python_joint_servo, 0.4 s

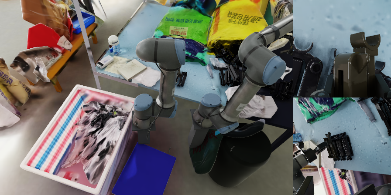R joints -156 -101 -63 -138 128 -41, 206 -592 1213, 38 64 -66, -44 -51 -74, 88. L joints -98 -94 -131 -31 74 -10, 432 -63 847, 19 -31 -93, -6 -95 30, 46. Camera -750 211 1968, 62 -2 -79, -3 -100 0
right.servo_j([-2.716, -1.770, -1.103, -2.410, 2.240, -0.708])
right.gripper.move(0.088)
left.servo_j([-1.718, -1.641, -2.281, -0.538, 1.298, -0.167])
left.gripper.move(0.046)

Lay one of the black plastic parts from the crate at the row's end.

left.servo_j([-1.964, -1.672, -2.305, -0.400, 1.273, -0.201])
left.gripper.move(0.006)
